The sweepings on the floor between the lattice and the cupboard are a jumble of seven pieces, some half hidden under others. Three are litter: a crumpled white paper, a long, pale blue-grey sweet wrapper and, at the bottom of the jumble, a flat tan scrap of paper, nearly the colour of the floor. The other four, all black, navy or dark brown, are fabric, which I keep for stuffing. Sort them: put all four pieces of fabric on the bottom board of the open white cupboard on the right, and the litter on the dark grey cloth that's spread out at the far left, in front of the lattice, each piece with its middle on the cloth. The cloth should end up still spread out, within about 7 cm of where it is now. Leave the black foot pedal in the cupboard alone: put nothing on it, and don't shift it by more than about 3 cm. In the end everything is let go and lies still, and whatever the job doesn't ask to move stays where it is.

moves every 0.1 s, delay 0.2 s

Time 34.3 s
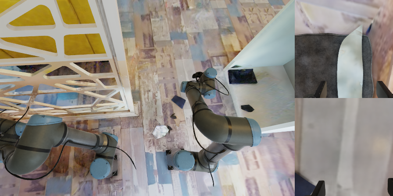C570 R603792371500600500594500533088 L277787280474596490464500593076

R440509479500466500500
R453508481500472500500
R466505485500480500500
R480503490500488500500
R491501496500495500500
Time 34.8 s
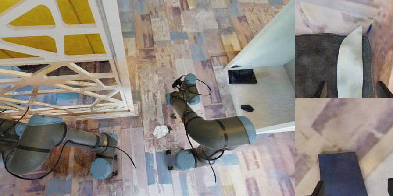C570 R573797361500600500561500580088 L277787280474596490464500593076

R498500499
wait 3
R499502500
R498504499500499500500
R497506498
R497507497
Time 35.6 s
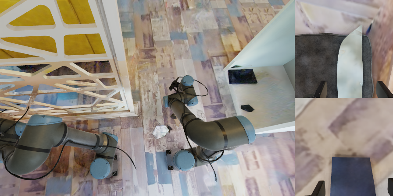C570 R571797360500600500557500582088 L277787280474596490464500593076

R498505498
R499505499
R499505500
R499506499
R499505499
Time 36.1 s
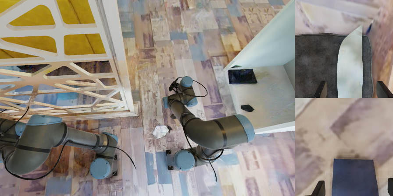C570 R570800359500600500556500583088 L277787280474596490464500593076

R500504499
R500504500
R500504500
R500504499
R500504499
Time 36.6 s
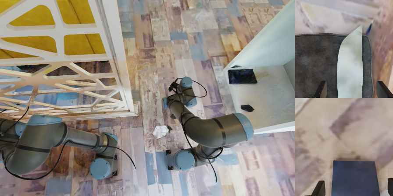C570 R570801359500600500556500583088 L277787280474596490464500593076

R500504499
R500504500
R500504499
R500504499
R500504499
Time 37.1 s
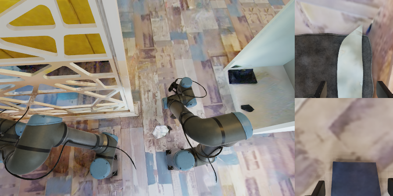C570 R570802359500600500556500583088 L277787280474596490464500593076

R500504500
R500503500
R500502499
hold
hold
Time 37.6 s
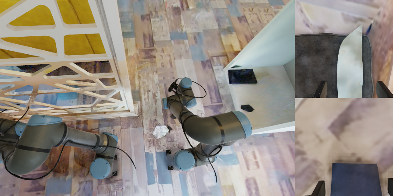C570 R570803359500600500556500583088 L277787280474596490464500593076

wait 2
R500500500500499500460
R500500500500499500460
R500500500500500500460
R500500500500500500460
R500500500500500500460
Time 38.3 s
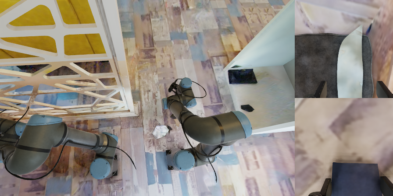C570 R570804359500600500556500583071 L277787280474596490464500593076

R500500500500500500460
R500500500500500500460
hold
hold
hold
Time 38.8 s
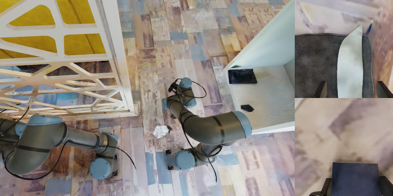C570 R570804359500600500556500583070 L277787280474596490464500593076

hold
R500494500
R500488500
R500483500
R499482501
R499482501
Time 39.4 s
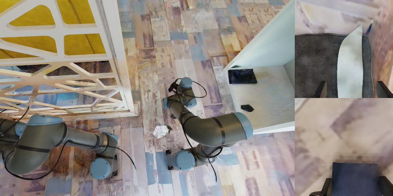C570 R570801359500600499556501583070 L277787280474596490464500593076

R499485502
R500491502
R500497501
hold
hold
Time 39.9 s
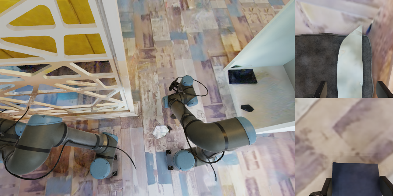C570 R570796359500600499556501583070 L277787280474596490464500593076

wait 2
R502498502
R507498506501499500490
R515496512501497500490
R524495518500495500490
R533493523500494500490
R543493526500493500490
R552492527500491500490
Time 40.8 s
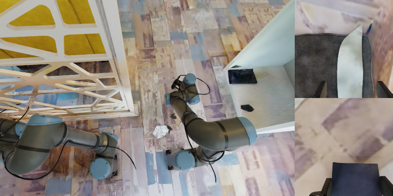C570 R578794365500600500551500586070 L277787280474596490464500593076

R561491528500490500490
R570490526500489500490
R578489524500489500490
R586489519500488500490
R592489514500487500490
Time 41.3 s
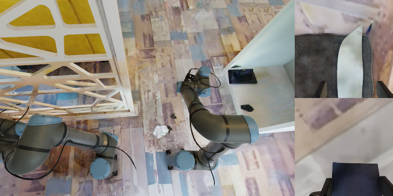C570 R605789377500600501537499593070 L277787280474596490464500593076

R597490507500487500490
R599490500499487500490
R600491493499488500490
R600492485499488500490
R597493479500488500490
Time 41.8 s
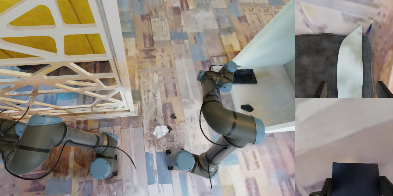C570 R648784381500600500518500598070 L277787280474596490464500593076

R593493473500488500490
R586494469500489500490
R579495467499491500490
R569497467499492500490
R559497469499493500490
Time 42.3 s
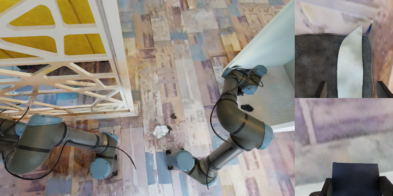C570 R689780371500600500500500600070 L277787280474596490464500593076

R547498472500494500490
R534499478500496500490
R520500486
R509501494
R502501499
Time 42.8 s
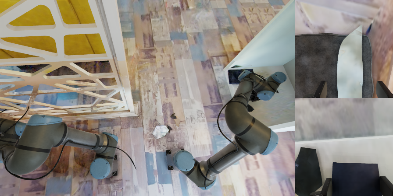C570 R709779360500600500492500600070 L277787280474596490464500593076

hold
hold
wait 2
R500507500
R500512500
R500517500
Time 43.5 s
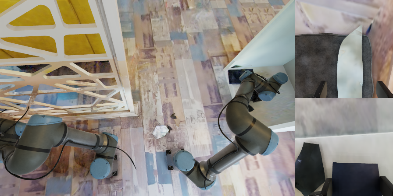C570 R710779360500600500492500600070 L277787280474596490464500593076

R500518499
R500517499
R500514499
R500507500
R500503500
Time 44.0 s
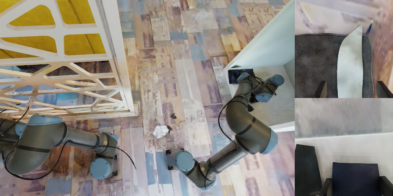C570 R710786360500600500492500600070 L277787280474596490464500593076

R500501500500499500518
R500500500500499500518
R500500500500499500518
R500500499500500500514
hold
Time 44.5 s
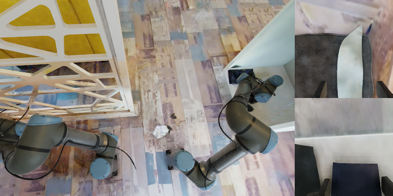C570 R710787360500600500491500600081 L277787280474596490464500593076

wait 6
R500494500
R500488501
R500482501
R501481501
R500481501
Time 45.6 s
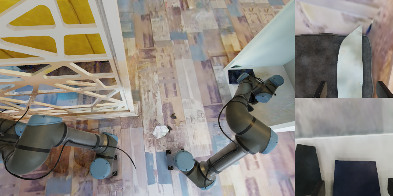C570 R710785359500600500491500600088 L277787280474596490464500593076

R500482501
R500482500
R500484501
R500490501
R500495501
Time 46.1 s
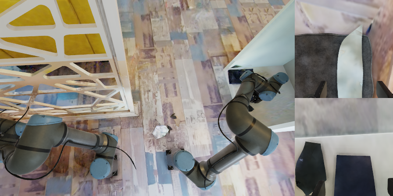C570 R710777359500600500491500600088 L277787280474596490464500593076

hold
hold
hold
hold
R495500503
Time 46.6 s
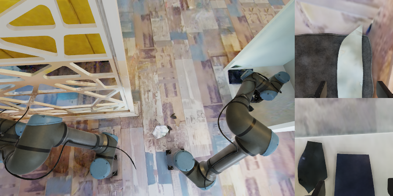C570 R710776359500600500491500600088 L277787280474596490464500593076

R481500511
R459500521
R436500530
R415501534
R397502534
R381504529
R370505519500499500500
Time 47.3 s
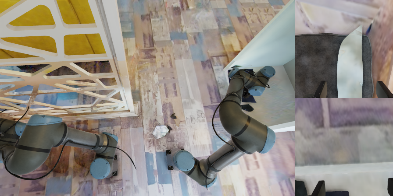C570 R685776370500600500491500600088 L277787280474596490464500593076

R364508506
R363511491
R366515476
R373517462500499500500
R385520450
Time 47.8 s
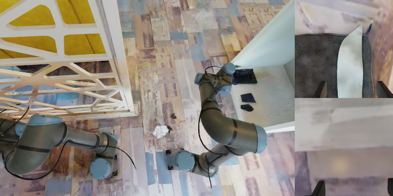C570 R620779371500600500490500600088 L277787280474596490464500593076

R399522442
R415523436
R431523435500499500500
R447523437
R460522444
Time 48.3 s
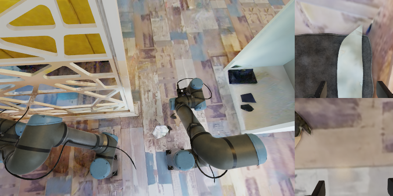C570 R579788348500600500490500599088 L277787280474596490464500593076

R472519453
R482514465
R490509478
R496504490
R499502497
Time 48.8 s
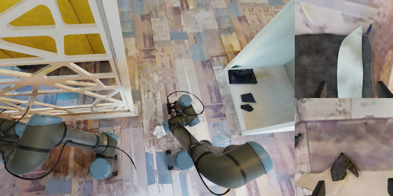C570 R564796325500600500489500599088 L277787280474596490464500593076

hold
hold
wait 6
R500502498500498500481
R499503497500496500481
R499504496500495500481
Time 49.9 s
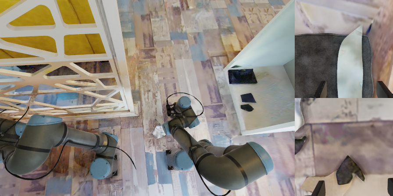C570 R564797324500600500489500599087 L277787280474596490464500593076

R499504496500495500500
R500504496500496500500
R500503498
R500502500
R500503500
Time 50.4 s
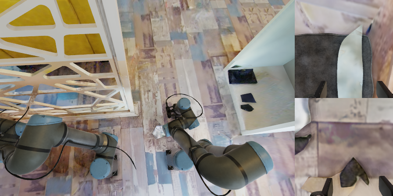C570 R563799322500600500482500598069 L277787280474596490464500593076

R500503500
R501504500
R500503500
R501503500
R500502500
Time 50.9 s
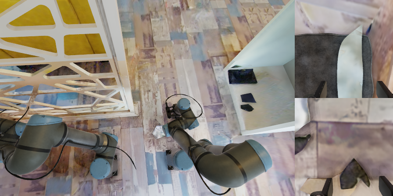C570 R563800322500600500482500598069 L277787280474596490464500593076

R501503500
R501503500
R501503500
R500502500
R500503500
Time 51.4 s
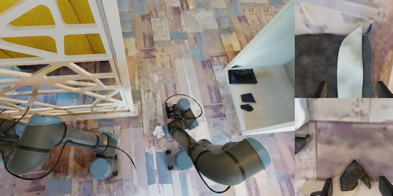C570 R563801322500600500482500598069 L277787280474596490464500593076

R500503500
R500502500
hold
hold
hold
